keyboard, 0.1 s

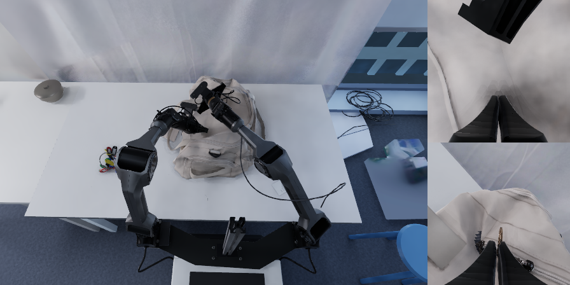R -36 781 715, -26 48 83, 69 -51 52, 2. L -72 848 566, 45 83 33, 85 -28 -45, 0. Camera 945, -1 86 51, 100 1 0

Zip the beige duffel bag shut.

R> a2 f4 w2 q1 x2
